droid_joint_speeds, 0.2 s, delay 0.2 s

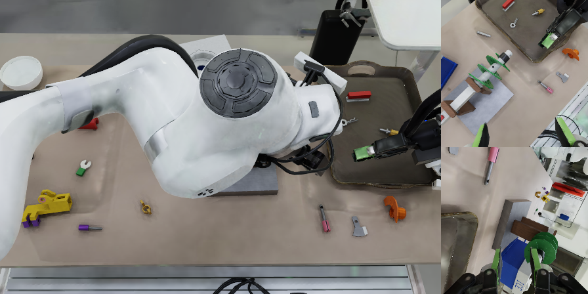R joints -6 -3 -16 -141 54 94 111, 398 -337 129, -6 91 -42, -33 38 87, 39. L joints -27 -7 -34 -115 5 135 -25, 314 -137 291, 31 -32 -90, -62 -78 6, 85. Camera -13 -7 858, 51 -2 -86, -1 -100 2

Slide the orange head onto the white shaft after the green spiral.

[-0.06, -0.46, 0.03, -0.27, -0.65, 0.43, -0.53, 0.54, 0.00, 0.00, 0.00, 0.00, 0.00, 0.00, 0.00, 0.00]
